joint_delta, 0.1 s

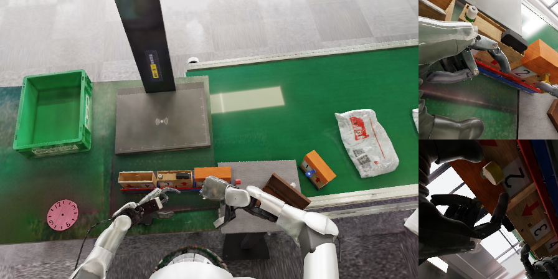R joints -57 -22 76 -83 77 8 -23, 415 -52 120, 58 -2 -82, 1 100 -1, 45, tips 23 109 120, 23 162 124, 2 108 56, -15 114 66, -36 110 60. L joints -20 17 -31 -76 -4 -23 -17, 358 107 130, -28 -89 -37, -94 33 -9, 69, tips 22 -102 130, 23 -183 126, 2 -109 60, -15 -115 69, -37 -114 64. Camera 73 -34 1300, 43 -1 -90, -3 -100 -1

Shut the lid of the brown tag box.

R512485505457504525513504t500501500i500500500 L500500500500500500500503t500499500i500500500m500500500
